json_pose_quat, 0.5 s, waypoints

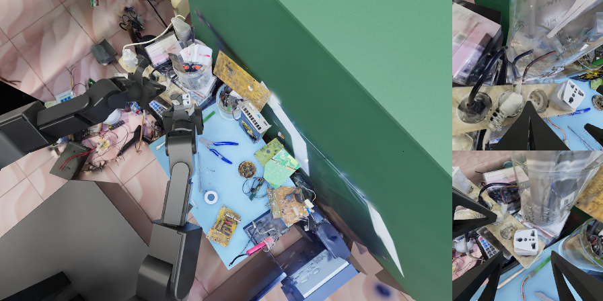R 582 163 182, 49 64 -59, 79 -61 0, 61. L 574 260 167, 73 -18 -66, 4 -95 30, 0. Camera 505 -105 933, 11 12 -99, 74 -67 0
{"right": {"position": [0.582, 0.163, 0.182], "rotation": [0.201, -0.800, -0.393, -0.405], "gripper": 0.061}, "left": {"position": [0.574, 0.260, 0.167], "rotation": [0.130, 0.908, 0.078, 0.390], "gripper": 0.000}}

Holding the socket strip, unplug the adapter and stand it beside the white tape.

{"right": {"position": [0.585, 0.170, 0.172], "rotation": [0.203, -0.802, -0.394, -0.400]}, "left": {"position": [0.574, 0.258, 0.160], "rotation": [0.136, 0.909, 0.081, 0.384]}}
